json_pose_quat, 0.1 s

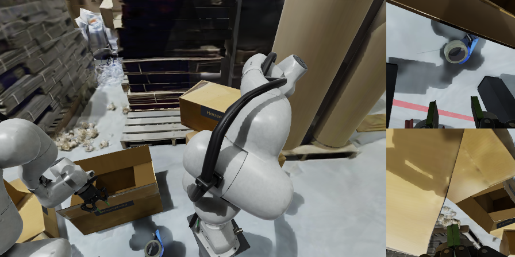R 265 -565 869, 48 24 -84, -75 61 -25, 1. L 318 171 435, -28 -27 -92, 43 -89 13, 43. Camera -319 -70 1403, 69 -31 -65, -41 -91 -1
{"right": {"position": [0.265, -0.565, 0.869], "rotation": [0.279, -0.440, 0.853, -0.001], "gripper": 0.001}, "left": {"position": [0.318, 0.171, 0.435], "rotation": [0.105, 0.958, 0.208, -0.166], "gripper": 0.043}}

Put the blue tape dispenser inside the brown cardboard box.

{"right": {"position": [0.247, -0.594, 0.873], "rotation": [0.278, -0.424, 0.862, 0.001], "gripper": 0.000}, "left": {"position": [0.299, 0.150, 0.423], "rotation": [0.089, 0.968, 0.167, -0.163]}}
